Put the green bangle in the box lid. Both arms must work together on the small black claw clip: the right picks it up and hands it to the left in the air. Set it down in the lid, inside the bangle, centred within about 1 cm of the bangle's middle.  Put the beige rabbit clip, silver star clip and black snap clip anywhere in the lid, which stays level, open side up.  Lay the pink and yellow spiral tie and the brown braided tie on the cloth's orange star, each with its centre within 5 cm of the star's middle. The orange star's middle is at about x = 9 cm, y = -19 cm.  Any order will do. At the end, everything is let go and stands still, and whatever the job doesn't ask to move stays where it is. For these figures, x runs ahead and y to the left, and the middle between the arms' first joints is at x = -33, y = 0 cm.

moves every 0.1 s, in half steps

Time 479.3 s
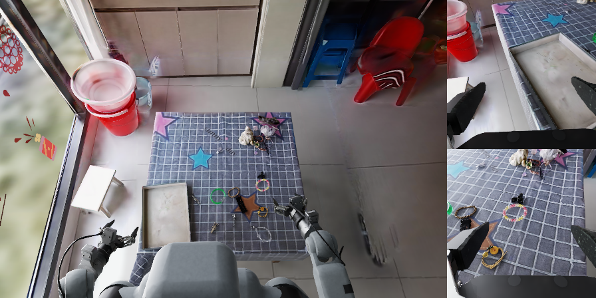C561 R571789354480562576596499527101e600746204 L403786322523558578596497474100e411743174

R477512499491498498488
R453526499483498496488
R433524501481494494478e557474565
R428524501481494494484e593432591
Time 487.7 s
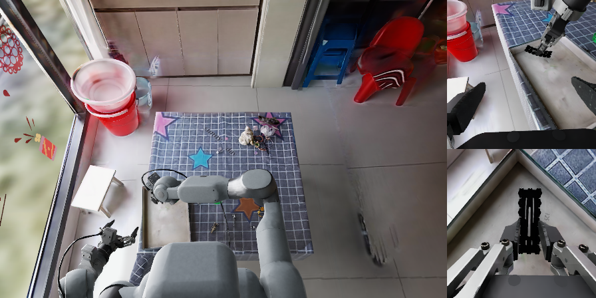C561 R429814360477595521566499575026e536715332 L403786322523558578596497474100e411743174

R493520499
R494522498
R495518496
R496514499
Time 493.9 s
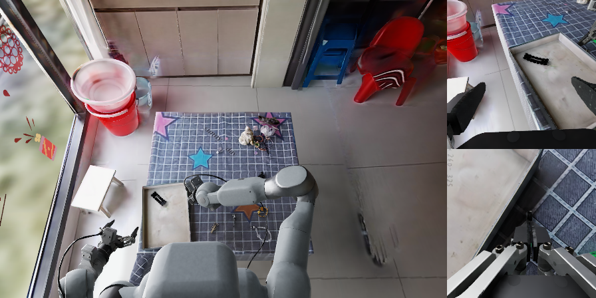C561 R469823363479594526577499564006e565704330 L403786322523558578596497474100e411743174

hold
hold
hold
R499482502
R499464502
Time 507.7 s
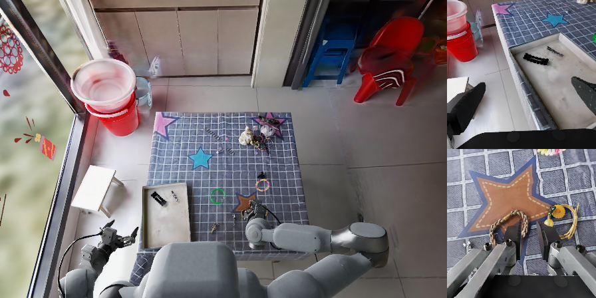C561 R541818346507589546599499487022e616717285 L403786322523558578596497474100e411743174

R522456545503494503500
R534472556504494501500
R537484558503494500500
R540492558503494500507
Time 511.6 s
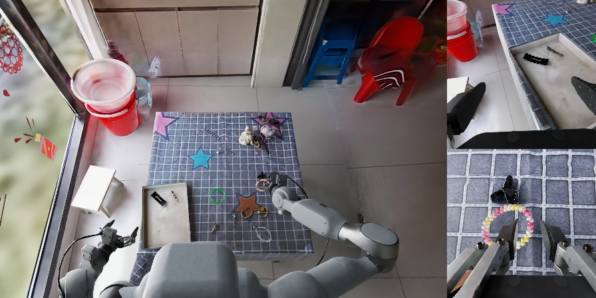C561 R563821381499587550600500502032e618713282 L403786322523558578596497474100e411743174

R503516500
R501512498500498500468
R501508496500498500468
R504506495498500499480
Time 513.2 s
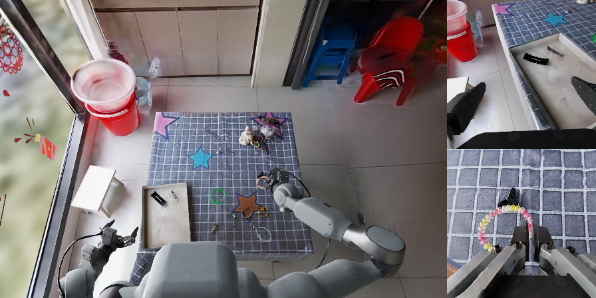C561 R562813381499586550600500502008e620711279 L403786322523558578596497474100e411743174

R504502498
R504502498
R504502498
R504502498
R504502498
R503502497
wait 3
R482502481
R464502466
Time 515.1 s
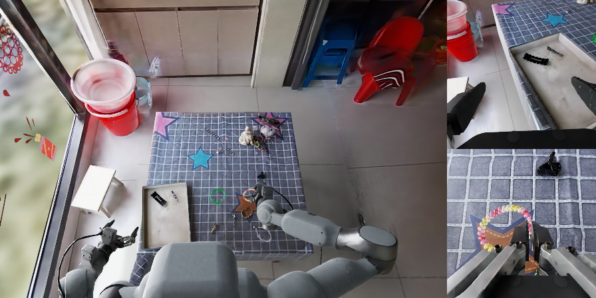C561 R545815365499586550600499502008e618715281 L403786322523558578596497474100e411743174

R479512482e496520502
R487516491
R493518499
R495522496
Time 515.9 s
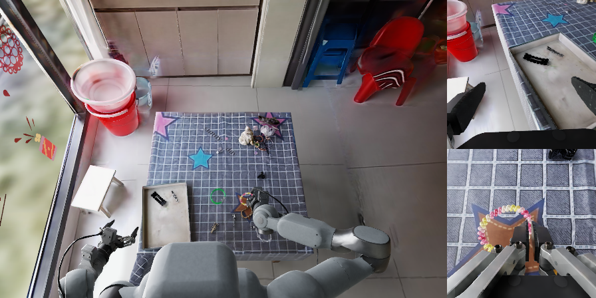C561 R542821363499586550600500502008e617720282 L403786322523558578596497474100e411743174

R497516495
R497510497497500500520
R497506497497500500520
R497502500500500500516
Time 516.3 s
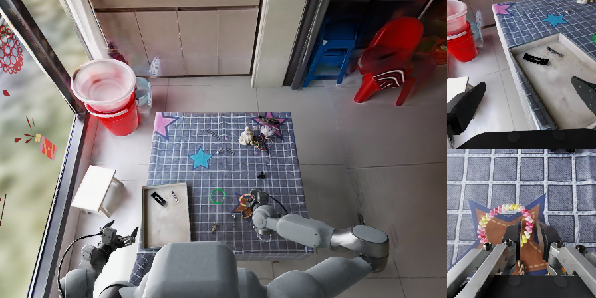C561 R542823362499587549600500502024e616720283 L403786322523558578596497474100e411743174

R496500502500500500505
hold
hold
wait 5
R502476501 L526508501496502502492
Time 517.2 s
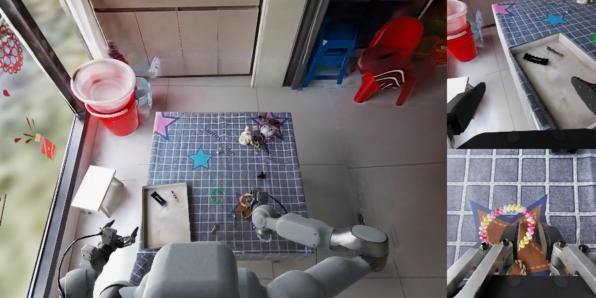C561 R542822362499587549600500502026e616720283 L404786322523559578596497474099e411743174

R503452503502500501500 L550516501490504505492
R506440524510506501500 L571514503490508505486e459486507
R511446539514512499500 L575512504490510505490e448486511
R511462552516514500496 L578518499489510504485
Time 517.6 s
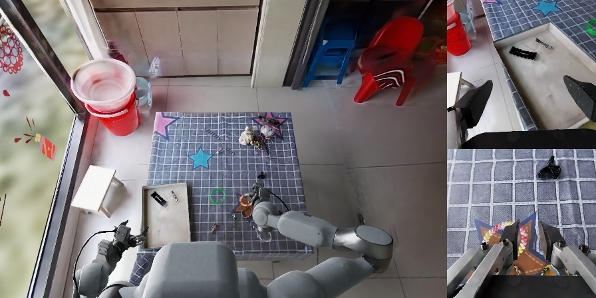C561 R544812367503584554600499496026e617718283 L416790322523566572596499471084e404741176

R514476560517514499500 L575514502489510504490
R520490565517514499495e487526512 L575514504489510504486e423496540
R522496564516514500500e485530511 L574512506490508505490e352454567
R524502561514516499500 L578518499488510505485
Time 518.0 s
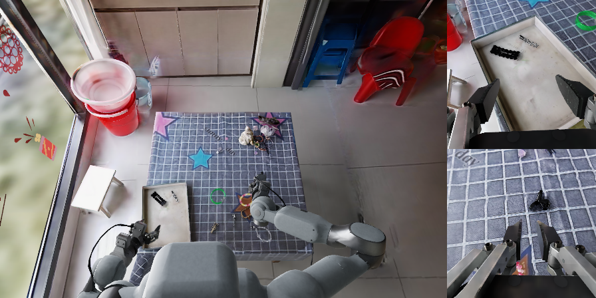C561 R548810380509577563599500486021e614722285 L429794324523572565595500468068e386739187

R523500562515514497500 L580522493488514505489
R513500537508508499500 L576518497489512506485
R508502509 L575518499489510506490e402492656
L575516499489512506486e429504661
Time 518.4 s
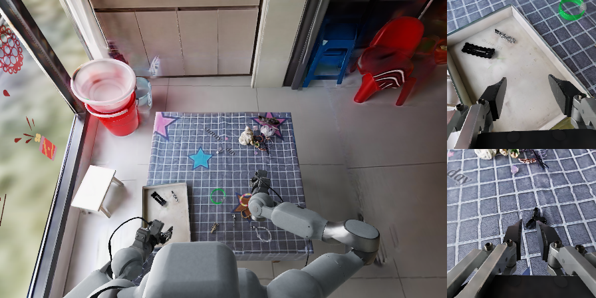C561 R550810386513574567598500481021e612724288 L443798323523579557593500463051e364736214

L574516500489512506490
L571516503490510505487
L569516506490510505491
L569518506490510505495e513534641
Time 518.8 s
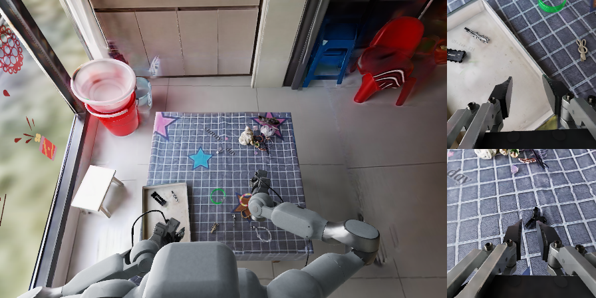C561 R550810386513574566598500481021e612724288 L457802323523585548591500457037e361743242

L572516509492510506500e528538636
L570516508492508506500
L572516509490508505500
L571518506489508506500e556530607
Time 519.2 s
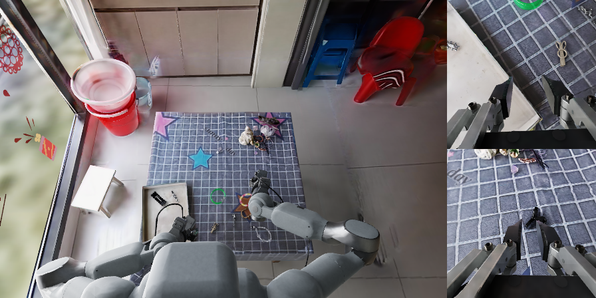C561 R550810386513574567598500481021e612725288 L471806323522589540588500453037e370751264

L567516511492508506500e560526599
L564516508492508503500
L550514506492506503500
L540512506493504505500e539500562
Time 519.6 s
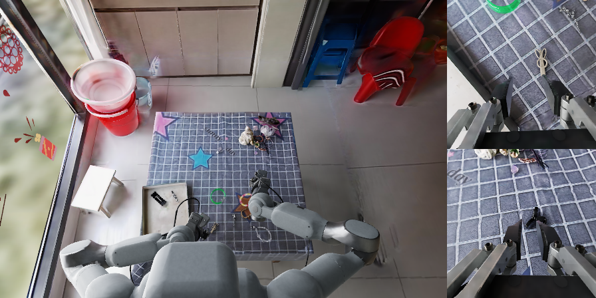C561 R550810386513574567598500481021e612725288 L483809324520592532586499449037e380756279

L524506505e518482555
L519504506
L521506503497502503500
L523506501496502502500e518480547
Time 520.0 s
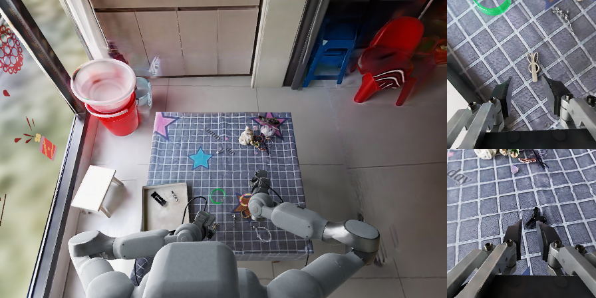C561 R550810386513574567598500481021e612724288 L487811324519593530586499448037e385754287

L519504506497502500500e509468550
L512504505
L514504502499502502500
L516504500e513474540
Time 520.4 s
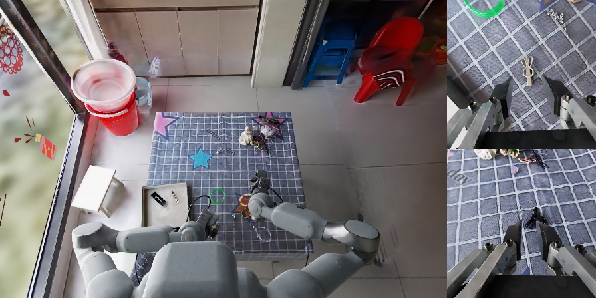C561 R550810386513574567598500481021e612724288 L490812324519594528585498448037e387751294

L513502503499502502500e511462549
L508500507
L506500502
Le502490513
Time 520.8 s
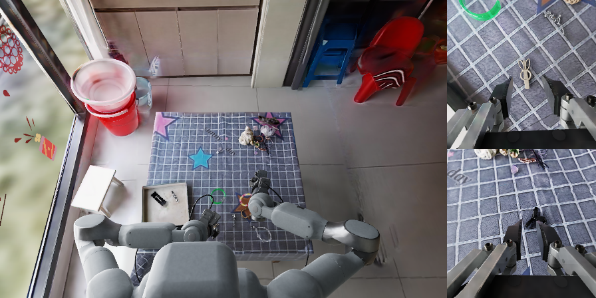C561 R550810386513574567598500481021e612724288 L491812325519594528585499447037e388747299

Le501490511
hold
hold
hold
L504516501500496500500
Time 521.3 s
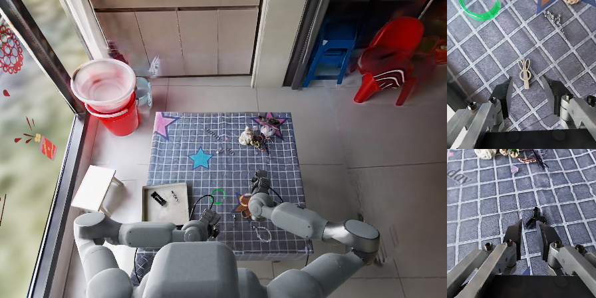C561 R550810386513574567598500481021e612724288 L491812325518594528585499447037e388745301

L505532504500492500500
L503540500497492500500e511490518
L502538501497494500500e510480525
L498526509
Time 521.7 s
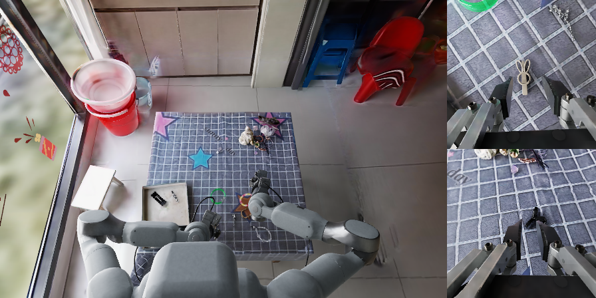C561 R550810386513574567598500481021e612724288 L492819326518594528587498451037e390744303

L499522504
L502516501e506484518
L500514500e507478522
L499504504502500501463
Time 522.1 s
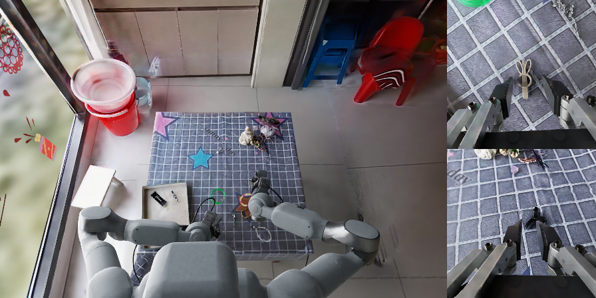C561 R550810386513574567598500481021e612724288 L493822326518594528587498451037e391742305

L499502502502500501463
L500500500500500500476
L498500499500500500482
L498500499500500500482
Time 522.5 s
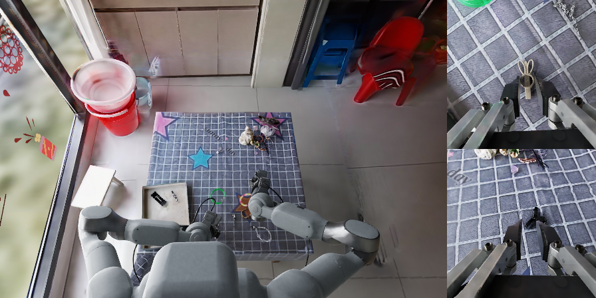C561 R550810386513574567598500481021e612724288 L493822326517594529588499452018e391742306

L499500502500500500482
L499482502
L497466500
L500438503
L499424502e499452531
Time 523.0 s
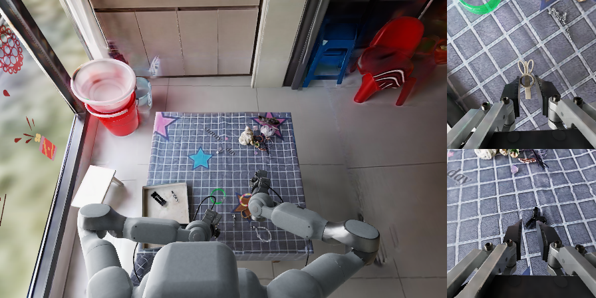C561 R550810386513574567598500481021e612724288 L492816325517595527588499452018e391740307

L500448506e499460526
L498480509
hold
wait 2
L476494495500506500490
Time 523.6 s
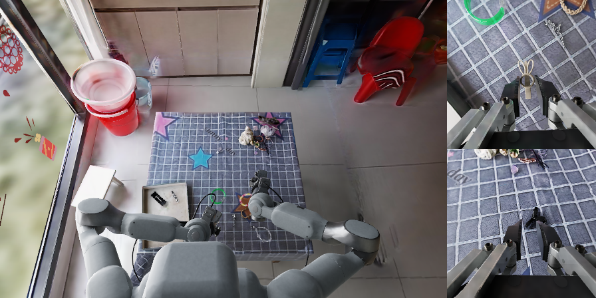C561 R550810386513574567598500481021e612724288 L492809326518594528587498451018e389734309

L451490492500510500490
L437490493502510501490
L437492490502512501490e434440472
L435494489499512502490e435436468
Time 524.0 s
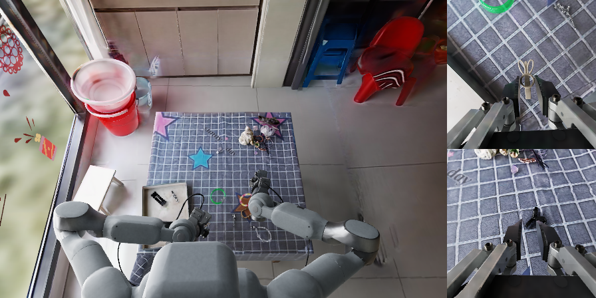C561 R550810386513574567598500481021e612724288 L481808324520594527582498443018e377726303

L430494492500512503490
L433498492502510501490
L434500488500510500490
L434500488500512500490e443440440
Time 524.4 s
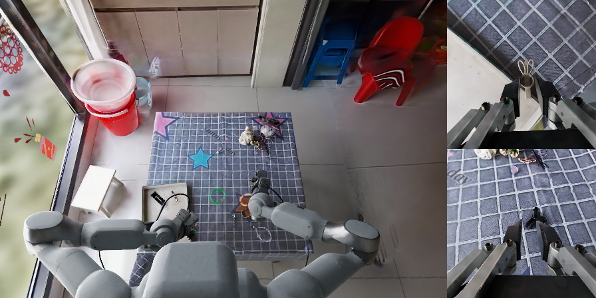C561 R550810386513574567598500481021e612724288 L468807322523594525577499436018e364716291

L433500489499512502490e450436441
L430506489500510503490
L433510492500510500490
L458510490
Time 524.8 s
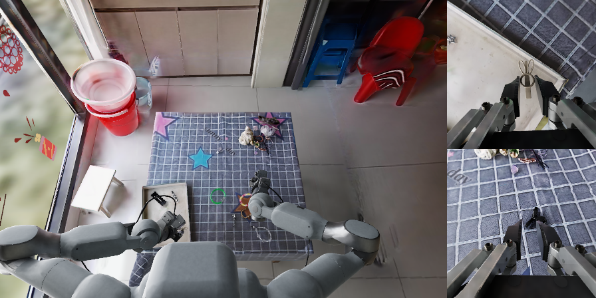C561 R550810386513574567598500481021e612724288 L456808320525594523571498429018e356707279

L467520498500502503490e492474488
L472528499502506501490e495474496
L466530497499506502490
L476518500
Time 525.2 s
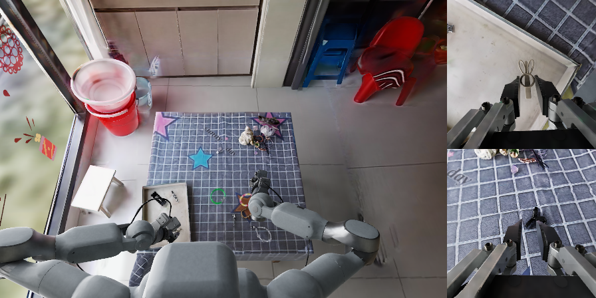C561 R550810386513574567598500481021e612724288 L452813319526594522568498426018e354703277

L487518502
L495520503e507490522
L496524499e510486528
L497518500
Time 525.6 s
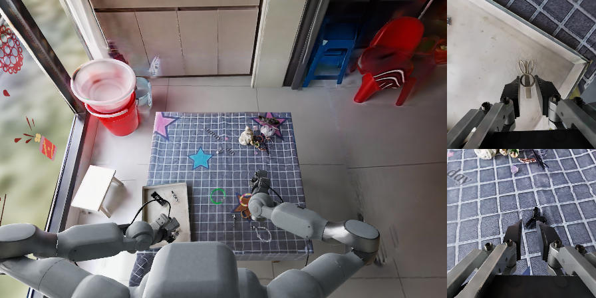C561 R550810386513574567598500481021e612724288 L451816320525594522568498427018e355702279

L497516500
L499514502
L497516500e510490522
L498516499e512488526
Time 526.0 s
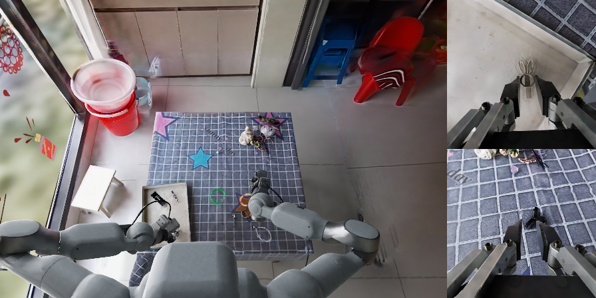C561 R550810386513574567598500481021e612724288 L450819320526594522569498427018e356702281

L497510500
L499504502502502501516
L500502503502502501516
L500502503500500500513
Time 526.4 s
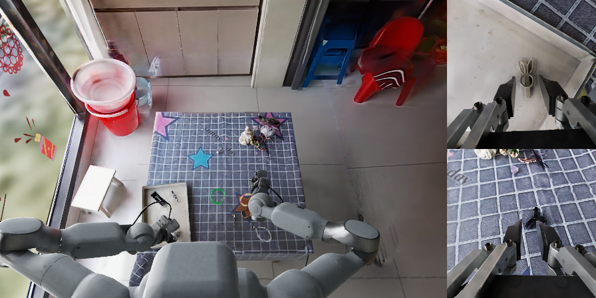C561 R550810386513574567598500481021e612724288 L450820319525594522568499427031e357701283

L499500502500500500505
L499500502
hold
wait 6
L502476501
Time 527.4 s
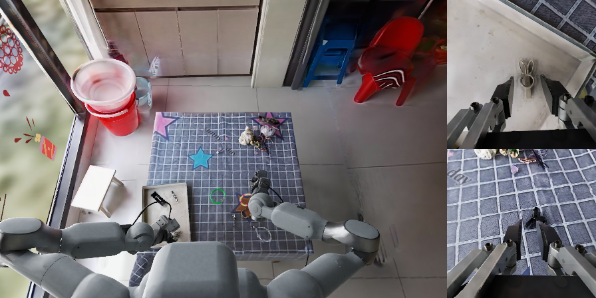C561 R550810386513574567598500481021e612724288 L450819319525594521568499426034e357700283

L503452503
L518440519503506497500
L529444531504510495500
L538460541504510495500e520466538
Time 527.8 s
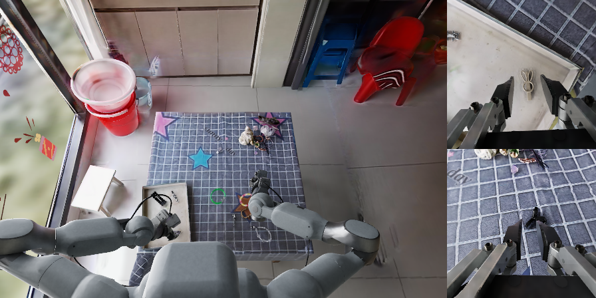C561 R550810386513574567598500481021e612724288 L454809323527594521565498424034e357696282

L547476546504512495500e534466561
L545490552505512497510
L544496554504512495510
L546498551504512495522
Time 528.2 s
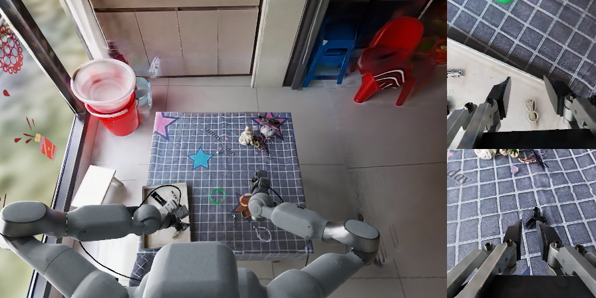C561 R550810386513574567598500481021e612724288 L463807332532592520557498418045e364692294

L546500553504510495517e549476563
L549500550503512497526e553472564
L541500554504512498518
L545500552504510495526
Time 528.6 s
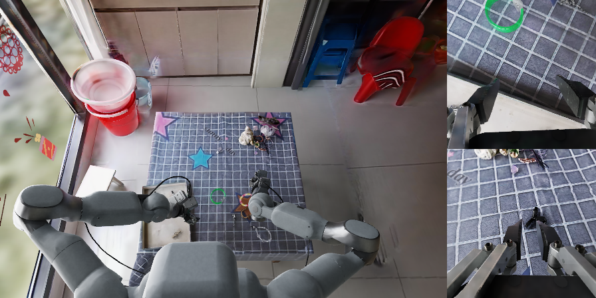C561 R550810386513574567598500481021e612724288 L473807342537591519550498414074e373689305

L548500552503510497519
L549500550503512497523e553486546
L549500553504512495514e553486543
L544500554505510497508
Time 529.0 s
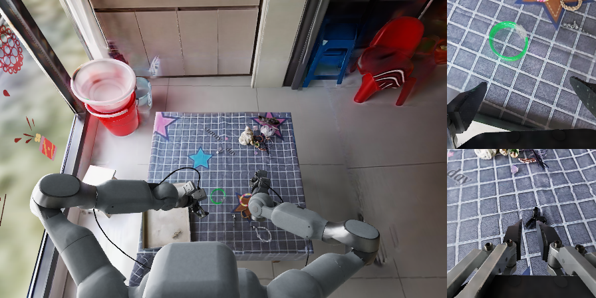C561 R550810386513574567598500481021e612724288 L483807352541589517543498410098e382688313

L544500554503510497500
L529500531501506498500
L525502529504504498500
L532506525503508497500
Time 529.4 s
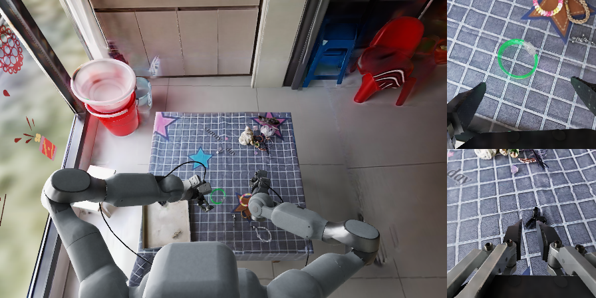C561 R550810386513574567598500481021e612724288 L489808359543589517538499408099e387688317

L532504527501508496500e536498523
L520502520e527494515
L511510515502502501500
L514512512501504498500
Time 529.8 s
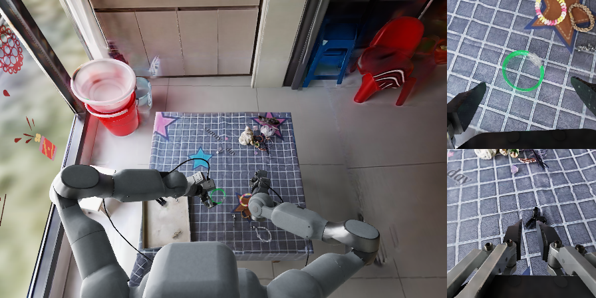C561 R550810386513574567598500481021e612724288 L493809362545588516535499406099e392688320

L515514507
L510514506500502500500
L510510504
L512508505501504498500
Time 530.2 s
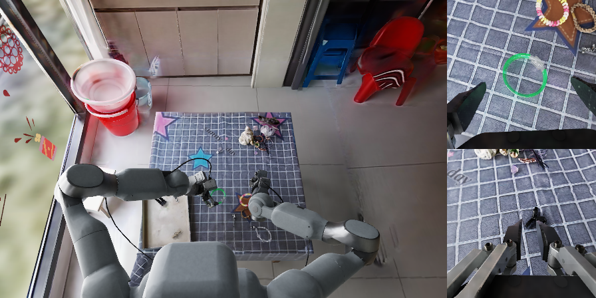C561 R550810386513574567598500481021e612724288 L495811364546587515534499406099e394690321

L512510505
L510512504
L507506501
L506502500
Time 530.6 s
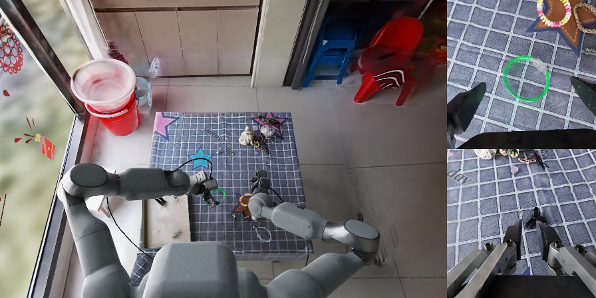C561 R550810386513574567598500481021e612724288 L496812365546587515533499406099e396691322

L504500498
L504500498
L505500497
L505500497
L504500498
L505500497
L505500497
L504500498
L504500498
L505500497
L504500498
L504500498
L504500498
L504500498
L504500498
L504500498
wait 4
L504516501500504500500
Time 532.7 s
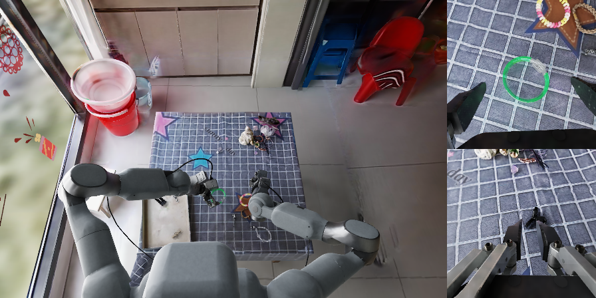C561 R550810386513574567598500481021e612724288 L496813365547587515532499405099e396691323

L507532501500508500500
L504538501
L502536504500502500500
L503530503
